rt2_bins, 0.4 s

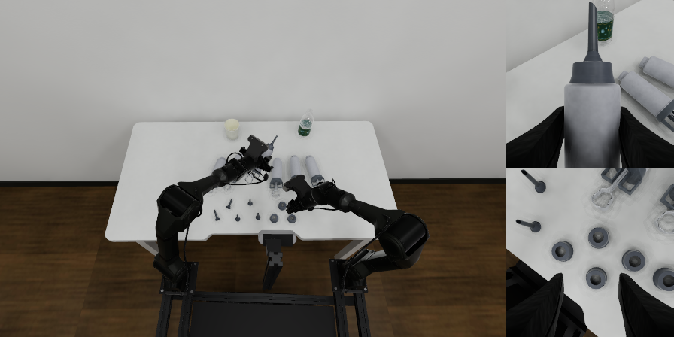R 229 -118 118, 20 28 -94, 57 -81 -12, 45. L 424 -10 168, 65 -50 -57, -63 -78 -3, 43. Camera -164 45 1079, 50 -1 -87, -1 -100 0

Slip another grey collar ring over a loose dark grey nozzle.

0 116 123 101 111 133 141 134 148 131 109 145 163 171 171
